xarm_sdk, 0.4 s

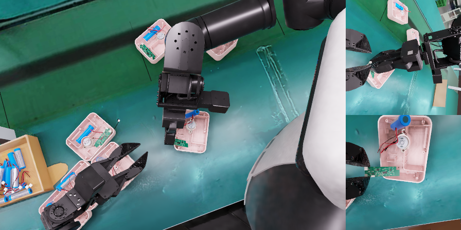R 272 60 73, -15 39 -91, -53 74 41, 17. L 303 135 175, -15 -84 -53, -98 18 0, 23. Camera 207 125 943, 11 -15 -98, -80 -60 0
right.set_servo_cartesian([272.4, 60.2, 72.7, 155.7, 5.5, -146.7])
right.set_gripper_position(160)
left.set_servo_cartesian([302.7, 135.5, 175.1, 180.0, -58.2, -100.1])
left.set_gripper_position(213)

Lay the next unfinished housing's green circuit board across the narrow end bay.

right.set_servo_cartesian([260.1, 60.5, 67.9, 155.4, 1.6, -145.6])
right.set_gripper_position(117)
left.set_servo_cartesian([302.6, 135.4, 175.0, 179.9, -58.2, -100.0])
left.set_gripper_position(216)
